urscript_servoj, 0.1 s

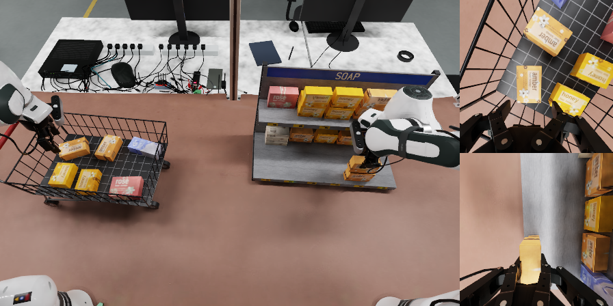R joints 21 1 -15 -133 0 134 -81, 503 -478 167, 0 0 -100, 100 -6 0, 34. L joints 13 3 -1 -123 0 126 79, 530 654 218, -1 0 -100, -92 -38 1, 82. Camera -6 10 1011, 54 1 -84, 2 -100 0
servoj([0.3631, 0.0230, -0.2683, -2.3255, -0.0010, 2.3456, -1.4106]) # right
rq_move(158) # right
servoj([0.2352, 0.0482, -0.0208, -2.1530, 0.0080, 2.2052, 1.3764]) # left
rq_move(20) # left

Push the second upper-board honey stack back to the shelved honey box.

rq_move(254) # right
servoj([0.2355, 0.0719, -0.0204, -2.1335, 0.0167, 2.2155, 1.3724]) # left
